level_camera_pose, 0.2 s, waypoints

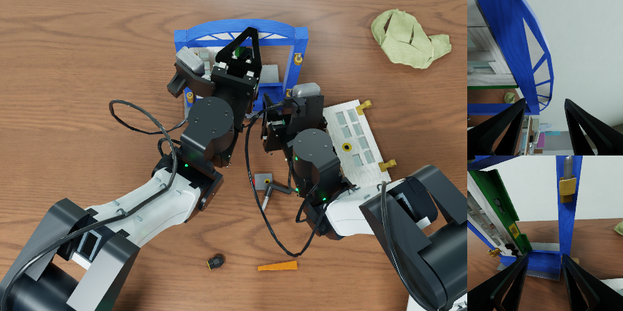R 84 780 394, -24 21 95, 96 17 21, 48. L 25 640 413, 31 -3 95, 2 -100 -4, 56. Camera 901, 0 94 34, 100 0 0
R521695349476521595596517521048 L506660353531497595502400496056

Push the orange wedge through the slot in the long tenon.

R527692348485517597598518512048 L506663351531499595501400498056
